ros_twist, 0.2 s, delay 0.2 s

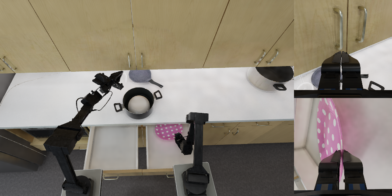R 342 -295 -82, 72 9 -69, -63 -35 -70, 2. L 598 68 416, 79 -61 -1, -61 -79 0, 0. Camera -86 -48 1179, 54 -3 -84, -7 -100 -1

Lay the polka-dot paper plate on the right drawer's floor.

right_twist: {linear: {x: -0.003, y: -0.002, z: 0.000}, angular: {x: 0.00, y: 0.01, z: 0.00}}
right_gripper: {position: 0.034}
left_twist: {linear: {x: -0.003, y: -0.005, z: -0.003}, angular: {x: -0.01, y: 0.05, z: 0.00}}
left_gripper: {position: 0.034}
